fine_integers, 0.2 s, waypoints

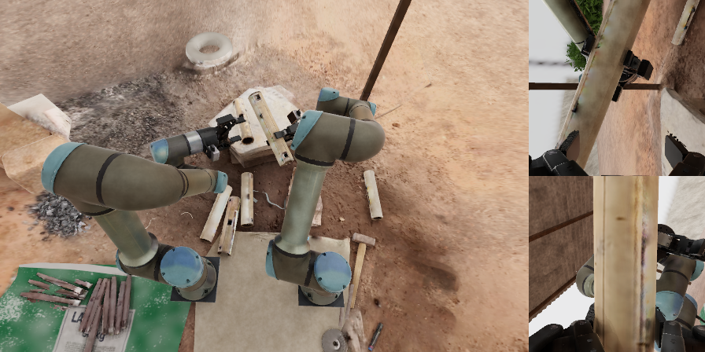R 433 -40 499, -56 74 38, 7 49 -87, 54. L 479 75 497, 54 -81 -23, -13 19 -97, 87. Camera -175 -24 1287, 50 1 -87, 3 -100 1
43279,-4035,49927,-10407,-5768,2506,5368,47889,7457,49687,-6480,21205,-16808,8736

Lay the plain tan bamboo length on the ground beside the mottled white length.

43297,-8565,44845,-10286,-8902,-14,1437,48311,7022,42211,-7062,23279,-14323,8732
